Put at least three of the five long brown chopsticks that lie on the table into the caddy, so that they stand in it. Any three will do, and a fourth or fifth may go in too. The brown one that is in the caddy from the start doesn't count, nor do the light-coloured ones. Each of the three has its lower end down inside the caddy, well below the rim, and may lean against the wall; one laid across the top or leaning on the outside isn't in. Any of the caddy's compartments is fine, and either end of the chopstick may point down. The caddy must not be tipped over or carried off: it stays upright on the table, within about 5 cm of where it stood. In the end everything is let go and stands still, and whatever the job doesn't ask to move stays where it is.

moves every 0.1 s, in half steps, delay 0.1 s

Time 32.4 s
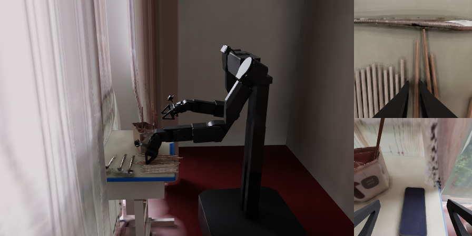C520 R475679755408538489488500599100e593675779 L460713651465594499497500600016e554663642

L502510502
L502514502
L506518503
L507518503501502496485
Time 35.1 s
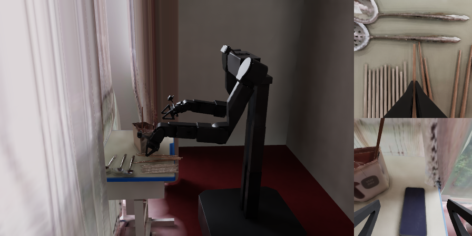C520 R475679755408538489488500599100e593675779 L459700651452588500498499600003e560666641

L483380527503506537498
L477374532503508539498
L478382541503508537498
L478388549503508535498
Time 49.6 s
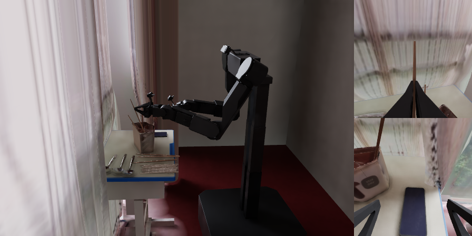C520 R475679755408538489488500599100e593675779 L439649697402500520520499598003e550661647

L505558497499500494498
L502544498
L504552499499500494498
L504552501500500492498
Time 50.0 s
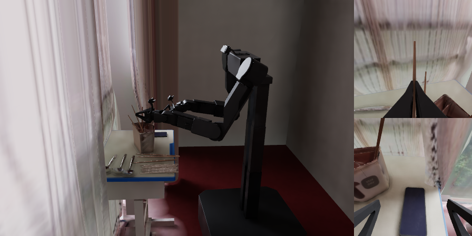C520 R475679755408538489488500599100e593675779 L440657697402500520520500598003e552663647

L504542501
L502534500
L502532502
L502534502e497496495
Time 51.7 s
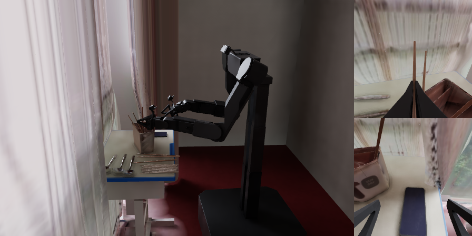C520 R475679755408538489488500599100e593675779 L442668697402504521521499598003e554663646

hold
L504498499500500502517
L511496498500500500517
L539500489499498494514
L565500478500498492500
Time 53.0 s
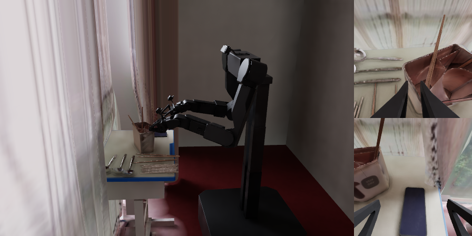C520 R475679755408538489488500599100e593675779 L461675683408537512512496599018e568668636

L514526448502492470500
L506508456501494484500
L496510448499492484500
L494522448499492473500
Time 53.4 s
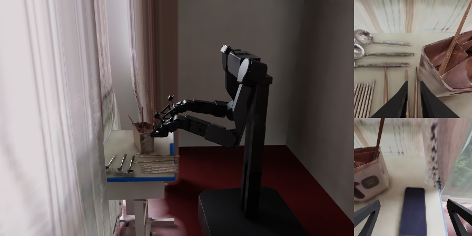C520 R475679755408538489488500599100e593675779 L464682676416553509507494600018e569667632

L487510451499492484500
L483522442498490481500
L486542444498490469500
L483530452496490479500
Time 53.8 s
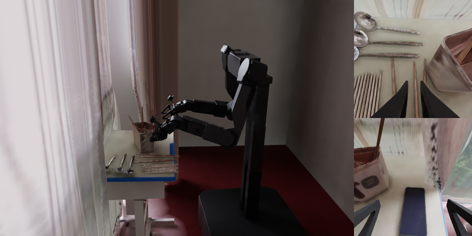C520 R475679755408538489488500599100e593675779 L464687668426567506502493600018e566665630

L475528450496490479500
L478546453498490467500
L479532461498492479500
L477530469498490479500
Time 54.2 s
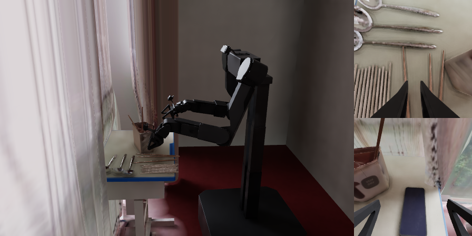C520 R475679755408538489488500599100e593675779 L460695660440580500495496600018e559661629

L484542479499492471500
L479536484500492478500
L480526496499494482500
L489532506502496480500
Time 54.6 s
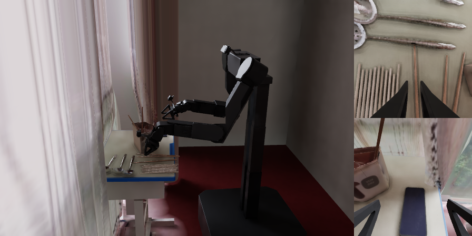C520 R475679755408538489488500599100e593675779 L457702655453588496489498599018e552657630

L487528506501496482500
L489520504499496485500
L491516506500496488500
L496510509502498492500
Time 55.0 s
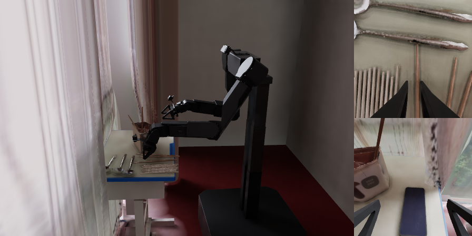C520 R475679755408538489488500599100e593675779 L455707654464593495485499599018e546654633

L497508507
L497508507
L497512507
L496510511
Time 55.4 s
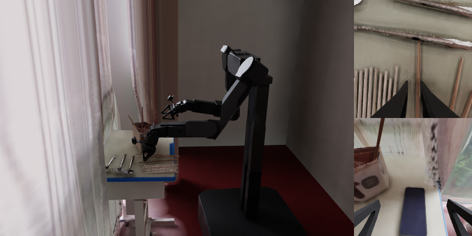C520 R475679755408538489488500599100e593675779 L455710654466594495484500599018e545654634

L496504509
L496498509
L494496509
L494494509
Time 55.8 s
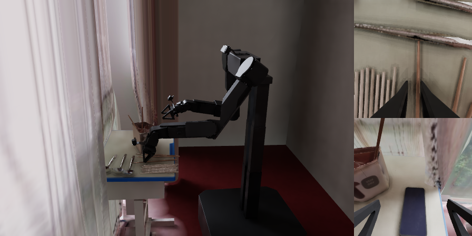C520 R475679755408538489488500599100e593675779 L456712655467594495485500599018e544654635

L497494507
L497496504
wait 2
L498502502
L498506500
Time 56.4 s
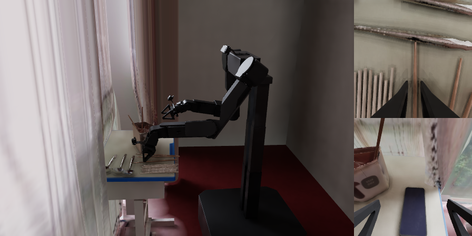C520 R475679755408538489488500599100e593675779 L455711656466594495485499599018e544654635

L500512498
L505516497
L505518497
L504516499
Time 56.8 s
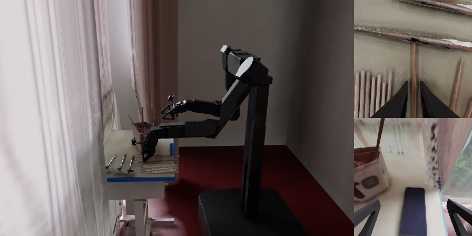C520 R475679755408538489488500599100e593675779 L455712656465594496486499599018e544653636

L504518499
L502516498
L507516497498500498482
L509516496499500496482
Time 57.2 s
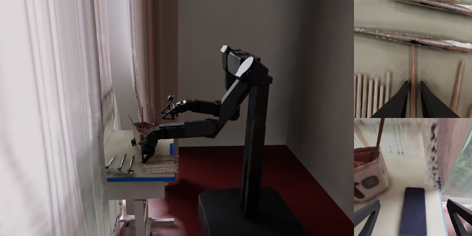C520 R475679755408538489488500599100e593675779 L454713656465593496486499599013e543653637

L511516498499500496493
L511516498
L511516498
L511516498
L516490499500498502498
L523464498499498506498
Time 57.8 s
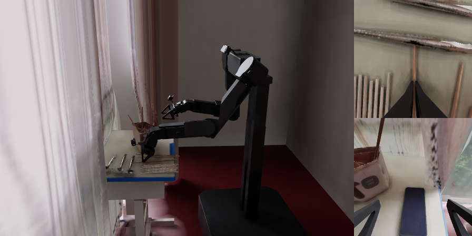C520 R475679755408538489488500599100e593675779 L454713656465594495485500599003e544653636

L516436501498502520498
L500412492496502532498
L495434493495502524498
L498468500498502510498
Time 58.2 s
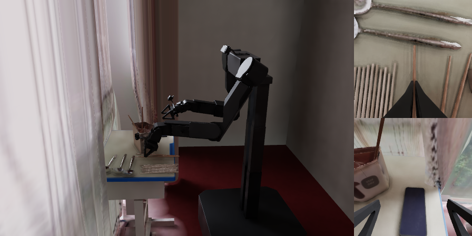C520 R475679755408538489488500599100e593675779 L456703657456590494485499599003e549657634

L502492498
L503496496
L503496496
L503496496
L503496496
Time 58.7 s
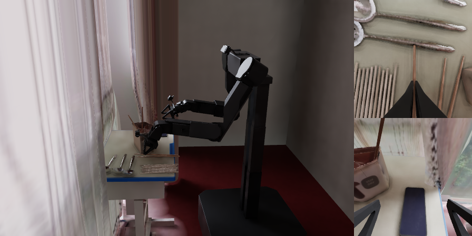C520 R475679755408538489488500599100e593675779 L456701657454589494485499599003e550657633

L503498494
L503500494
hold
hold
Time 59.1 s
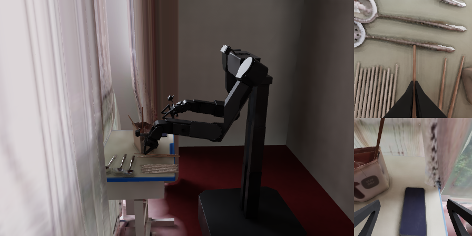C520 R475679755408538489488500599100e593675779 L456701656454588494485499599003e550657632

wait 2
L495456507501506515498
L491412513501510529498
L486382522501510537498
L480378531503512539498
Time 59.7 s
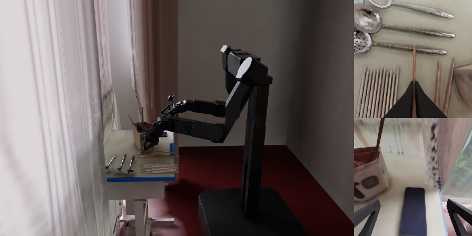C520 R475679755408538489488500599100e593675779 L456692657444583495489498599003e552658630

L478380539503512539498
L481386533503512537498
L481390537503512535498
L479390537503510535498
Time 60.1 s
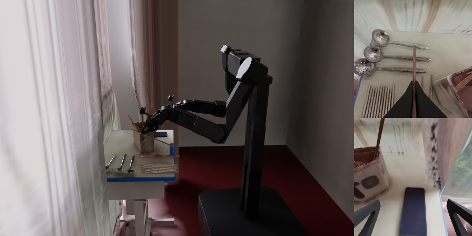C520 R475679755408538489488500599100e593675779 L452670664425566501497495600003e553658629

L474386542501510537498e482496519
L468378551501512537498
L466378563507512538498
L464378562505512540498
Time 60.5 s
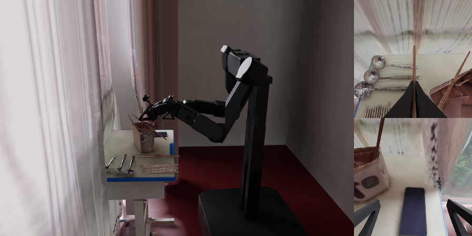C520 R475679755408538489488500599100e593675779 L448651671412547506505496600003e551657631

L462392570503512537498
L461400578503512535498
L460434582503510529498
L457470575502508523498
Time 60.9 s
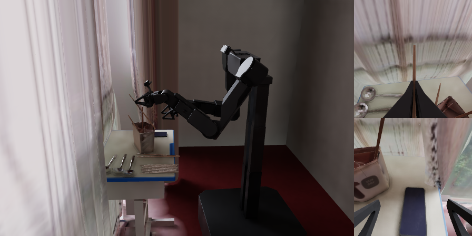C520 R475679755408538489488500599100e593675779 L442630683403521514514497599003e545654636

L468502551500506510498
L472532537500504510498
L474546532500506520498
L487582526499504506498
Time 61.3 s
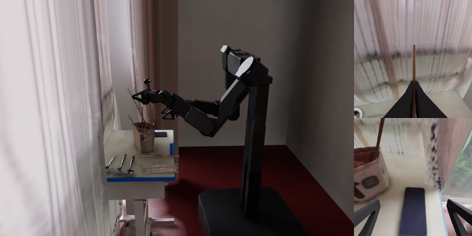C520 R475679755408538489488500599100e593675779 L437628692402504519519499598003e542654642

L504608513499502494498
L509598506
L509588504
L508584502
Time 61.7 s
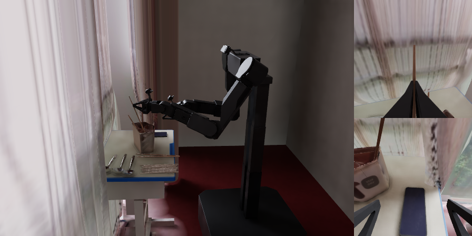C520 R475679755408538489488500599100e593675779 L437643695402501520520500598003e547658643

L509584504501500494498
L506566503502500492498
L504554503501500494498
L502542502
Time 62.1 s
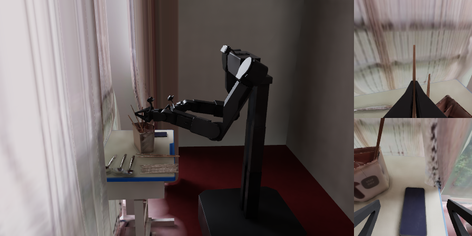C520 R475679755408538489488500599100e593675779 L440655695402502520520500598003e551661644

L504548503
L505548505499500494498
L503540505
L501530504
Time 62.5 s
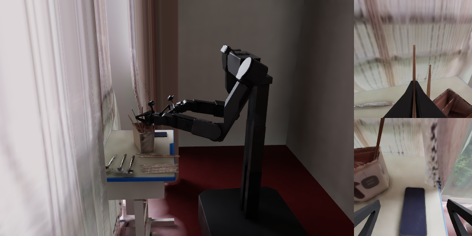C520 R475679755408538489488500599100e593675779 L441660694402502520520500598003e552662644

L499528504
L501530504
L501530506
L503528507
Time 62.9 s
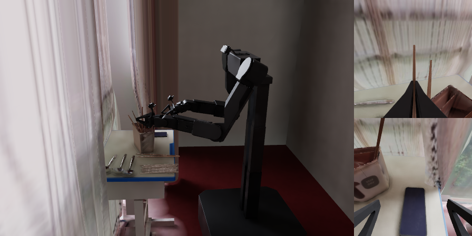C520 R475679755408538489488500599100e593675779 L441663694402502520520501598003e553663644

L500522508
L498516508
L498512508
L498510508
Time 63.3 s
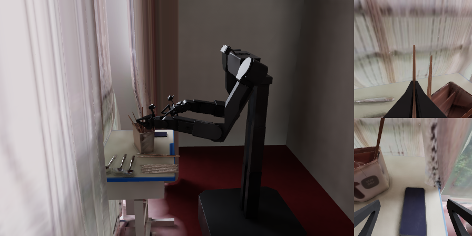C520 R475679755408538489488500599100e593675779 L441665694402502520520501598003e554663644

L498510508
L498510508
L498506508
L499502504
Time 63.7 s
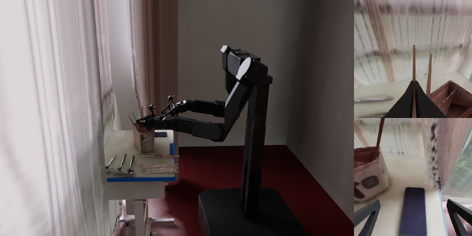C520 R475679755408538489488500599100e593675779 L441666695402503520520500598003e553663645

hold
hold
hold
L504500499500500500524
L511500498500500500524
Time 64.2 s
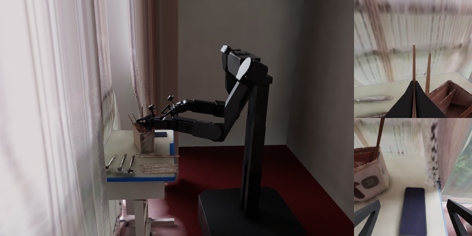C520 R475679755408538489488500599100e593675779 L441667695402503520520500598005e554663645

L536486493500500500533
L557472489500500500518
L561456487501500506510
L565434480500500508512
